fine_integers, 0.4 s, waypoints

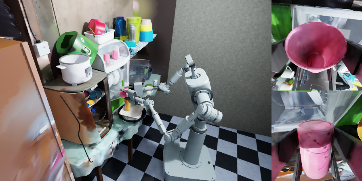R 748 -106 343, 99 4 -15, -15 2 -99, 65. L 762 -40 343, 79 -61 -13, 16 -1 99, 76. Base. Camera 461 1327 1238, 11 -85 -52, -99 -13 0
74772,-10641,34273,-13218,12978,-10876,6537,76176,-4036,34311,15238,8396,6086,7621,0,0,0

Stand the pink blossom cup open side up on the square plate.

74773,-10643,34270,-13254,12962,-10903,8600,76166,-4032,34327,15225,8391,6093,7248,0,0,0
